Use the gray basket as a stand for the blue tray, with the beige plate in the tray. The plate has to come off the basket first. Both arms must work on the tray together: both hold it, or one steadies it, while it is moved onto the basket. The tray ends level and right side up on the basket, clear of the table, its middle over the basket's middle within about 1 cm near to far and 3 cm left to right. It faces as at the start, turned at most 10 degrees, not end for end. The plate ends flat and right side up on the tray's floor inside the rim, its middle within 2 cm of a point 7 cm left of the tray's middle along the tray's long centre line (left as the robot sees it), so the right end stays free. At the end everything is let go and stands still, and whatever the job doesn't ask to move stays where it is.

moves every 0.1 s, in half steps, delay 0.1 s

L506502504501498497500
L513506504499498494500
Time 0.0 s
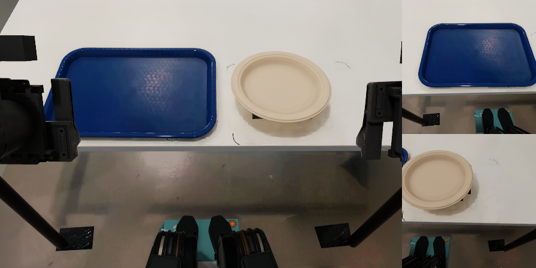C553 R569602325501566575600497502073 L446597322501563578600500499074

L530514511499494485500
L548524518497492477500
L567536526494488467500
L576550531492484462500
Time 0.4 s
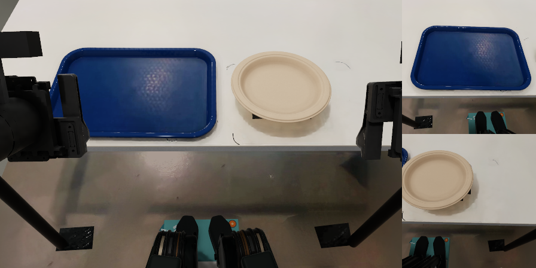C553 R569602325501566575600497502073 L454597325507561579599489500074

L562552525489484465500
L562554525488482463494
L566550527490480463494
L561546527491482464500
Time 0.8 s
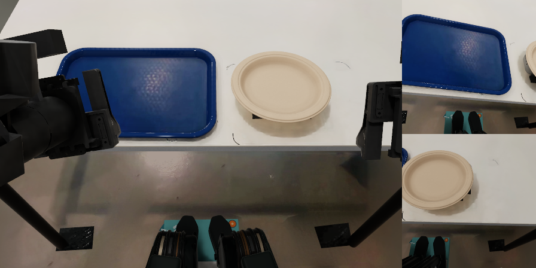C553 R569602325501566575600497502073 L464602329513562577596473506067

L569552525490484463500
L571552529491482460500
L565548525493484463500
L572550526492484462494
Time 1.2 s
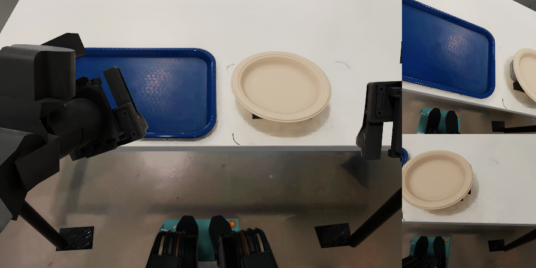C553 R569602325501566575600497502073 L473606332518561577590459511069

L574550530491482460494
L567546526493484463500
L570548527492484462500
L573548528491482460500
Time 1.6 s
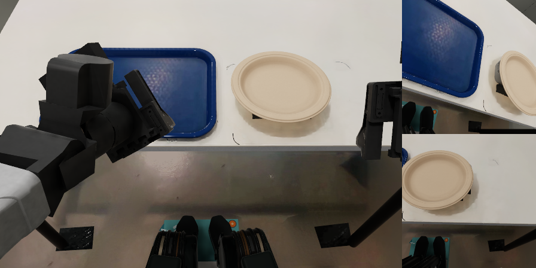C553 R569602325501566575600497502073 L485612336525559577580443518063

L566544527492484462500
L570548527492484462500
L572550526491484460500
L566546525493484463500
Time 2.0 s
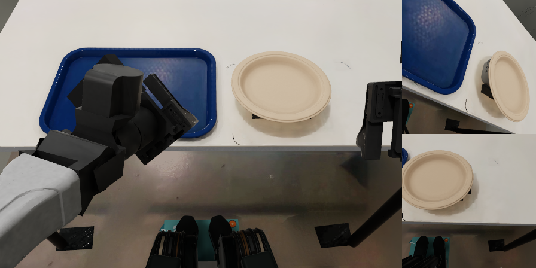C553 R569602325501566575600497502073 L495616340530556577569431523063

L569548525492484462494
L570548527491482460494
L562544525493484463500
L565548525491484464500
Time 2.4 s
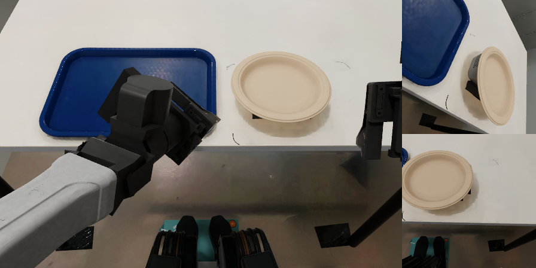C553 R569602325501566575600497502073 L508621344536552577553420529057

L566548529492482462500
L562544529493482463500
L565544534493484463495
L566536541493484465495
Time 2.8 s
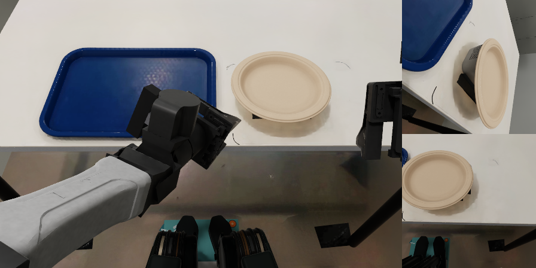C553 R569602325501566575600497502073 L517628347539550577539415535053

L564528546496484466500
L562524556499486471500
L558522560499488476500
L546522564500490482500
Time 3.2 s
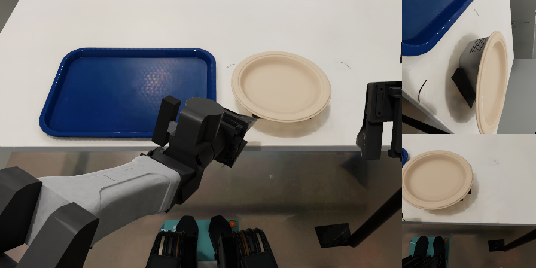C553 R569602325501566575600497502073 L527632354542546579526411538052

L534524563498492487500
L527528553497494495500
L522532547496496497500
L517536538496496500500
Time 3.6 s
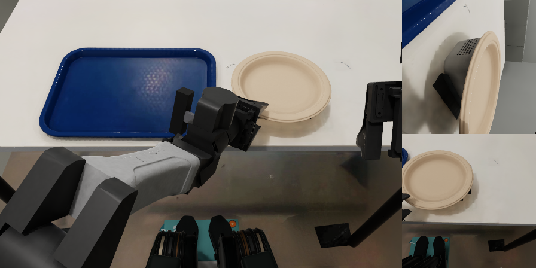C553 R569602325501566575600497502073 L533632365543540581520409535052

L507540523492496502500
L505544515490496503500
L505546513490496503500
L504546516490496503500
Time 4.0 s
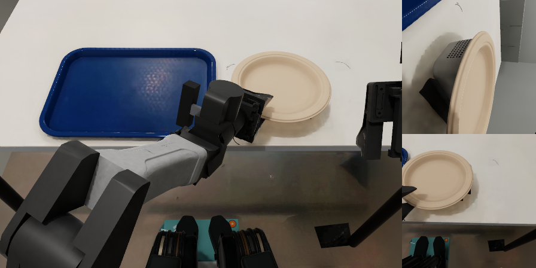C553 R569602325501566575600497502073 L535632368543539581519408534052

L504548516488498504500
L501548511488498504500
L502546508488498504500
L504546507488498504500
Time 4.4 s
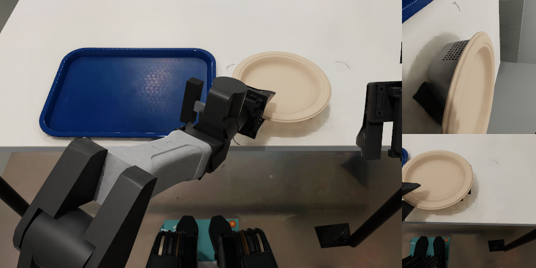C553 R569602325501566575600497502073 L537633370543539581519408534052

L504546507488498504500
L502548504488498504500
L499548498488498504500
L496546497488498504500
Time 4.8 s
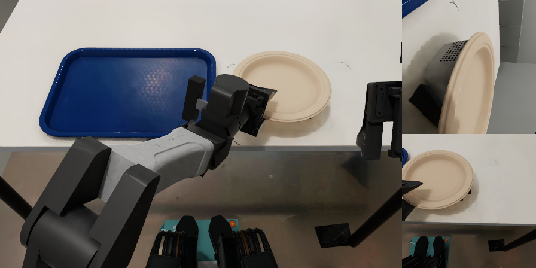C553 R569602325501566575600497502073 L537633372543539581519408534052

L496544497488498504500
L496544497488498504500
L498544496488498504500
L498542496488498504500
L496542497488498504500
L496542497488498504500
L496544497488498504500
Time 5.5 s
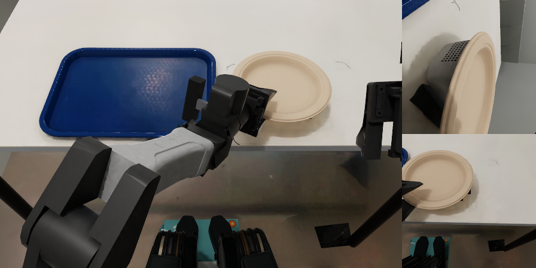C553 R569602325501566575600497502073 L537633372543540581519408535052

L498542496490498503500
L498542496490498503500
L498542496490498503500
L497542499490498503500
L500500500500500500500
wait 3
L500510500
L499520498498500501500
L497532499496500502500
L496546497495500503500
L496558497490498503500
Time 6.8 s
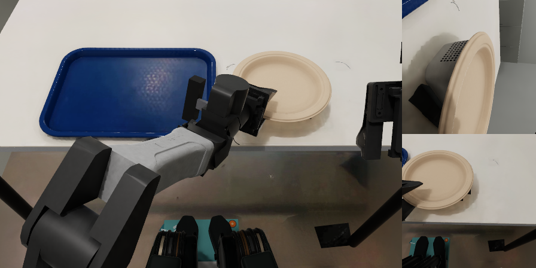C553 R569602325501566575600497502073 L538633372543539582519408534052

L495572496488498504500
L493580495487498505500
L495578494488498504500
L493564495490498503500
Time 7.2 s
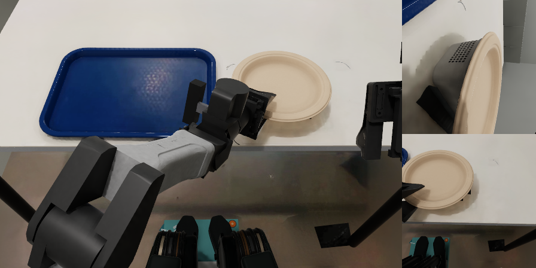C553 R569602325501566575600497502073 L538638372543541581520409536052

L495552494492498502500
L493522495492498502500
L492502493492498502500
L492504493492498502500
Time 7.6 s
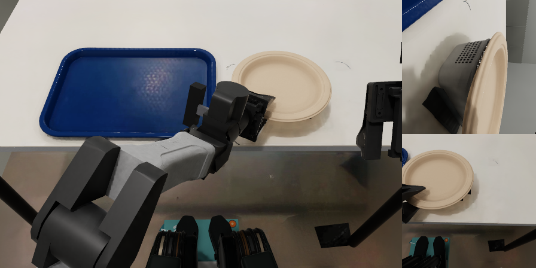C553 R569602325501566575600497502073 L538639372543541581520409536052

L495502494492498502500
L495498496494498501500
L494494496
L495492498
